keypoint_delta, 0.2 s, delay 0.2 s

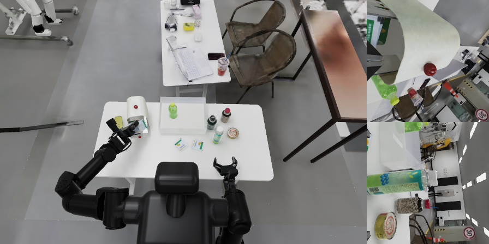R 255 1322 488, -10 2 99, 99 9 10, 107. L -299 1234 673, 37 38 85, 76 -65 -3, 2. Camera 1422, 0 88 48, 100 0 0

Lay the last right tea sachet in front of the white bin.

L468449470496503500503497500
